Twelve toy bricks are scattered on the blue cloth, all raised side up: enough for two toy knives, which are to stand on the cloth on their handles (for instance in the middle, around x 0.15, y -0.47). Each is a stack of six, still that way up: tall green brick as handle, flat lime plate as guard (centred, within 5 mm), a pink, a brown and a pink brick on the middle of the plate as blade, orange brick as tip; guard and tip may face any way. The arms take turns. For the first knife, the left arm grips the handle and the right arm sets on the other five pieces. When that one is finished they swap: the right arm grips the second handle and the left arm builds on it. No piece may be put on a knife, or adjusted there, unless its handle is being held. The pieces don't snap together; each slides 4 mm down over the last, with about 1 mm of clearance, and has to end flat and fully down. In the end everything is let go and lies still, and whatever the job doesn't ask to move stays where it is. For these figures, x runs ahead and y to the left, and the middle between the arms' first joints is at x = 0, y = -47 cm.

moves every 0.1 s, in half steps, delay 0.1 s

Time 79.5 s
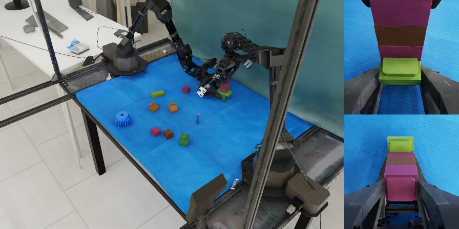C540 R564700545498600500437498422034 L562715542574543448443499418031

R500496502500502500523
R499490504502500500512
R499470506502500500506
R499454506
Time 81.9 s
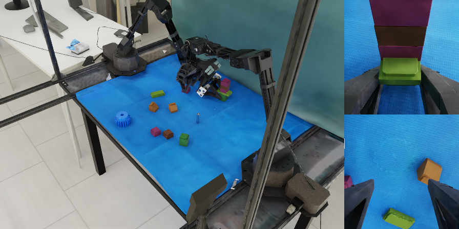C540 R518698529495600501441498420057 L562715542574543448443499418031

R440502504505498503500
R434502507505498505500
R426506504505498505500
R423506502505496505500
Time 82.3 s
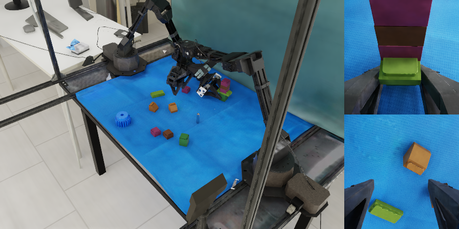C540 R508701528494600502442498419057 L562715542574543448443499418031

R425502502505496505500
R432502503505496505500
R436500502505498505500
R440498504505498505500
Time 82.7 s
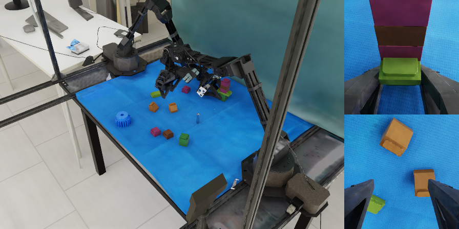C540 R496704527492600503444498417057 L562715542574543448443499418031

R444498503505496505500
R448496504505496507500
R452496504505498507500
R458498505505498507500
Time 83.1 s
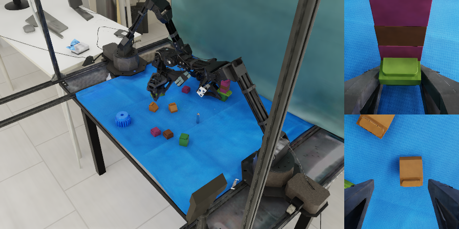C540 R488707527490599504445498416057 L562715542574543448443499418031

R468492505505498505500
R474494504505498505500
R477496506505498505500
R479496507505498505500
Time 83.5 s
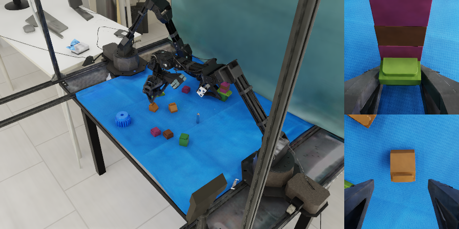C540 R484709526489599505447498415057 L562715542574543448443499418031

R483496507505498505500
R487496506505498505500
R489494506505498507500
R494500503
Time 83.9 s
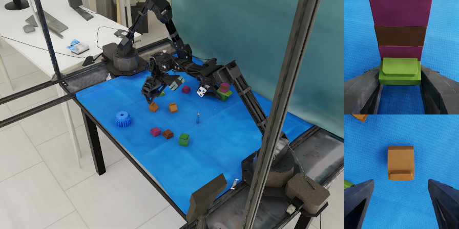C540 R482710527487599506447499415057 L562715542574543448443499418031

R496502501
R496494501
R496490503
R496488501
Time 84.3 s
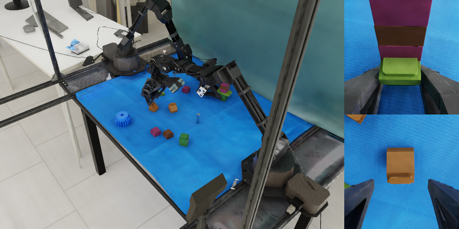C540 R482712527487599507447499415057 L562715542574543448443499418031

R496488501
R498488500
R498488500
R498488502
R498488502
R498488500
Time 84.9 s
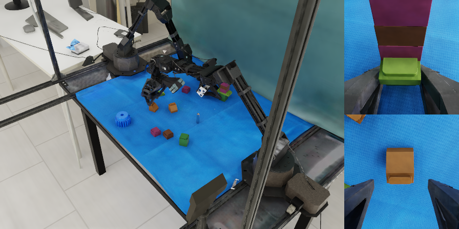C540 R482712527486599506448498415057 L562715542574543448443499418031

R498488502
R498490502
R498490502
R498490502
R498492502
R498494502
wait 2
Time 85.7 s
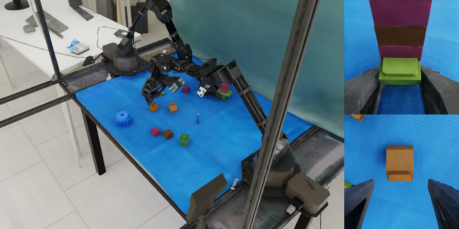C540 R481711527486599507448498415057 L562715542574543448443499418031

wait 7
R502512500
R502526500
R504536499
R508542497
R509540494495500495500
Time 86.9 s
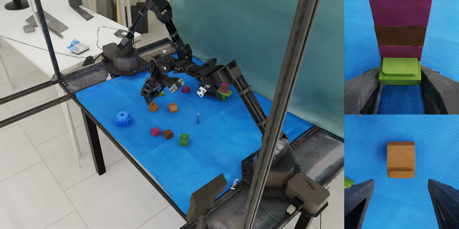C540 R480712528484598509448499415057 L562715542574543448443499418031

R507540493495500495500
R509546492495500495500
R507548493495500495500
R509550492495500495500
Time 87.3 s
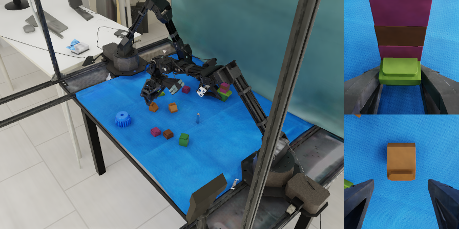C540 R480713528484598509448499415057 L562715542574543448443499418031

R511552490495500495500
R509548491495500495500
R509546491495500495500
R511546492493500493500
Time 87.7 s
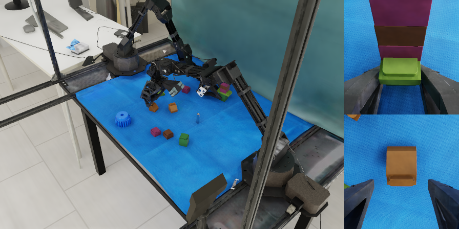C540 R480715528483598509448499415057 L562715542574543448443499418031

R511544492493500493500
R511538492495500495500
R507530493
R507528493
